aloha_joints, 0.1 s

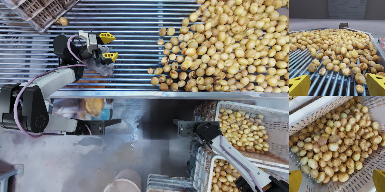R joints -145 132 70 -13 -19 -103, -319 -589 415, -2 -41 -91, -63 -70 33, 84. L joints -7 99 44 53 71 0, 356 96 717, 20 -98 -1, -98 -20 2, 67. Camera 78 -64 1265, 12 6 -99, 0 -100 -6
[-0.127, 1.728, 0.774, 0.923, 1.242, 0.006, 0.71, -2.527, 2.303, 1.230, -0.232, -0.330, -1.794, 0.89]

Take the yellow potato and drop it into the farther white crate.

done
